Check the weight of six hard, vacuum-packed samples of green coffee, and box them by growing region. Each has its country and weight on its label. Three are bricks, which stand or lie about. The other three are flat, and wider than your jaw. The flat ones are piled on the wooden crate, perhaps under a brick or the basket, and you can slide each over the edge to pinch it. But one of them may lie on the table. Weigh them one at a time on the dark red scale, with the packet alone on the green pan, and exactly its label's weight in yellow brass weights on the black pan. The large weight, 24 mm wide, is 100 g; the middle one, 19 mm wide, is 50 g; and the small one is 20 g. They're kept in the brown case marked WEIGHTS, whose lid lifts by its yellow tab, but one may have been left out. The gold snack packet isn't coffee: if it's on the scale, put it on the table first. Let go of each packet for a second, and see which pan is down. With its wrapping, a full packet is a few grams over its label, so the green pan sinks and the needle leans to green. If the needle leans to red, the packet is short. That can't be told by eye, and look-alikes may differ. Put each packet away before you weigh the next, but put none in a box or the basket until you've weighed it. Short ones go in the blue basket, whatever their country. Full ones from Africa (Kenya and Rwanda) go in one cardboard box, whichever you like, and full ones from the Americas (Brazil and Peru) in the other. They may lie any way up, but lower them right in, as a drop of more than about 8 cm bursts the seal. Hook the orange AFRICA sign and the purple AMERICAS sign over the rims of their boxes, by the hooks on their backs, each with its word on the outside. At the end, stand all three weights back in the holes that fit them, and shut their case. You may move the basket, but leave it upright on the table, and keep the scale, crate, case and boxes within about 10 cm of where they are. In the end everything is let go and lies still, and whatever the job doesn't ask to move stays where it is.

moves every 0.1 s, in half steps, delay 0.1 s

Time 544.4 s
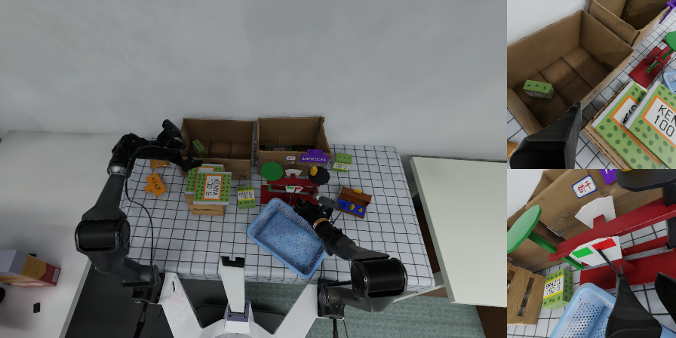C557 R542730364467545583582558502035 L451695390562568539563486424100

R332440480496466575506
R332438482490466577500
R334436480480468580500
R336434477474466580500
R351434474472470573500
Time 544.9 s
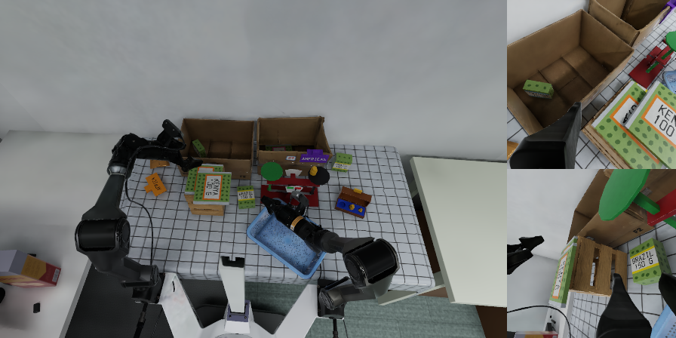C557 R507721359430525567541591508041 L451695390562568539563486424100

R365436471473472566500
R400448476478478552500
R426456482481484542500
R461470491490492525500
R482478497495498514500
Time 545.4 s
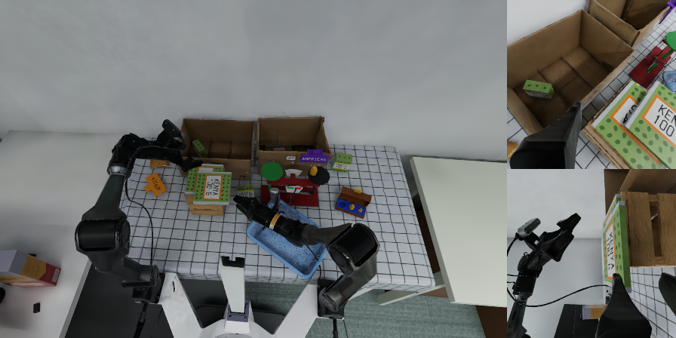C557 R487713354416510553510599496041 L451695390562568539563486424100

R494484500501500508500
R498486504502502506500
R500486506502502506500
R500486506502502506500
R500488504
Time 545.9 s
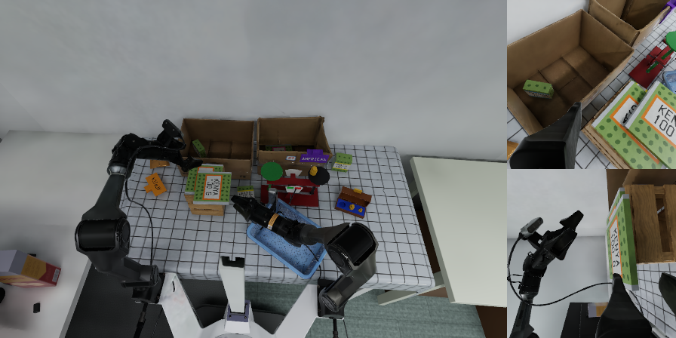C557 R486712354415509552508600496041 L451695390562568539563486424100

R500492504
hold
hold
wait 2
R477502514
R454504530
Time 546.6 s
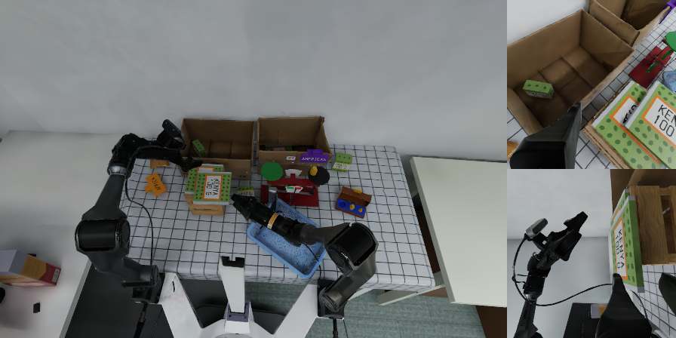C557 R485711355415507553506600497041 L451695390562568539563486424100

R445504535
R448508532
R469510519
R487510507
R498510500500500496460
